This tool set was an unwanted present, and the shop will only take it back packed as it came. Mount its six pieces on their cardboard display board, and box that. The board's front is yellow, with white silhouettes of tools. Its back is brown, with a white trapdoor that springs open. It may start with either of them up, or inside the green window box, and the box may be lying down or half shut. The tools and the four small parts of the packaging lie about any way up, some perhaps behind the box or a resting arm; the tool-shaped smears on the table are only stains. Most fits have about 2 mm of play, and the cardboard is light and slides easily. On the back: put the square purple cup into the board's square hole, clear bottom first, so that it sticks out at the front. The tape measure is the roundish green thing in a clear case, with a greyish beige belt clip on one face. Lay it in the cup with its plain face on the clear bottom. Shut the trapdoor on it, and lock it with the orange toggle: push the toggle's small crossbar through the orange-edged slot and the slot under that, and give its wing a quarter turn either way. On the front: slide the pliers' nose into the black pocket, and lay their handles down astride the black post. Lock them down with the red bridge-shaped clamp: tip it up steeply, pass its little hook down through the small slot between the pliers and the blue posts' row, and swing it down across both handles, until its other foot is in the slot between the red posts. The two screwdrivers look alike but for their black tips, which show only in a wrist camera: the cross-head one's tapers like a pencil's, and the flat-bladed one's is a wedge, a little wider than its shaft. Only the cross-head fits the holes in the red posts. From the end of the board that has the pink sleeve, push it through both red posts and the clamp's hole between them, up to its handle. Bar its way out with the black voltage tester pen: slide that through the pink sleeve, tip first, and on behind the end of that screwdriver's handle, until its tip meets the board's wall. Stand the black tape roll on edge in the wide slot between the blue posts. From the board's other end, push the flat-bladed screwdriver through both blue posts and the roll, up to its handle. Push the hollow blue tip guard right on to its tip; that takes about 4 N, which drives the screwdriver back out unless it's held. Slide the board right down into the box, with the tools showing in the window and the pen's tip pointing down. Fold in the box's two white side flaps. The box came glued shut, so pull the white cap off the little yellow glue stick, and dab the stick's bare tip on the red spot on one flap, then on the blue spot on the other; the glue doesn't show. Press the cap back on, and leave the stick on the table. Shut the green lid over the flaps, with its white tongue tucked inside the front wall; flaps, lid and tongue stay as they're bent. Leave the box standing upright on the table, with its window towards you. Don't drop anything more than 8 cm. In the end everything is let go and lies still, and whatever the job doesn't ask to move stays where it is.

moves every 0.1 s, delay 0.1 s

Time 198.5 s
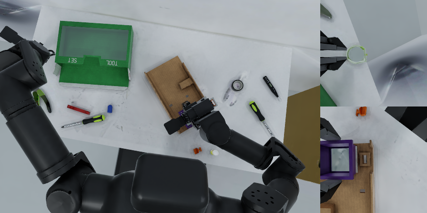C582 R534782278498600501450499587080e601726225 L367780348458587527554500584014e412662287

R500505501
R499506500
R499506499e502495507
R498506499e503494508
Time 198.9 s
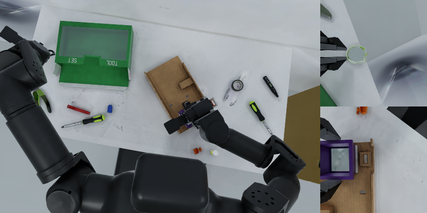C582 R534784278499600501450499586080e602725227 L367780348458587527554500584014e412662287

R501504501
R501505500
R501506500
R501506500e502496505
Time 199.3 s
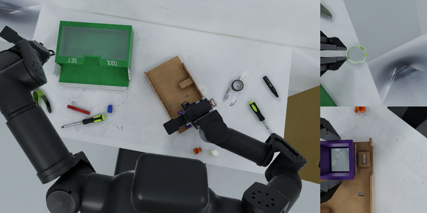C582 R534785278499600501450499586080e603724229 L367780348458587527554500584014e412662287

R500507499e502495507
R501505501
R501505500
R501505500
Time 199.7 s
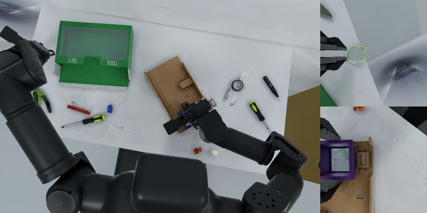C582 R534788278499600501450499586080e603723230 L367780348458587527554500584014e412662287

R500506500
R500507499
R499506499e501497505
R498503499e501497505
